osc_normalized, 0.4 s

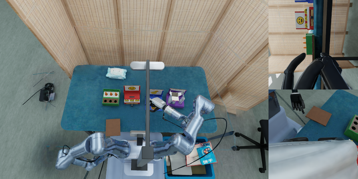R 301 -71 229, -36 73 -58, 84 53 14, 20, tips -6 99 111, -24 115 139, -25 80 84, -39 82 69, -57 80 62. L 94 194 4, 100 -10 0, 0 1 -100, 34, tips 28 92 117, 56 119 141, 46 80 85, 53 84 62, 67 80 48. Camera -134 30 1366, 47 1 -88, 3 -100 0

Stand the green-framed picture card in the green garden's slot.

[0.000, 0.000, 0.000, 0.000, 0.000, 0.000, 0.50, 0.000, 0.000, 0.000, 0.000, 0.000, 0.000, 0.000, 0.000, 0.000, 0.000, 0.000, 0.000, 0.000, 0.000, 0.000, 0.082, -0.002, -0.008, 0.004, -0.002, 0.002, 0.36, 0.000, 0.000, 0.000, 0.000, 0.000, 0.000, 0.000, 0.000, 0.000, 0.000, 0.000, 0.000, 0.000, 0.000, 0.000]
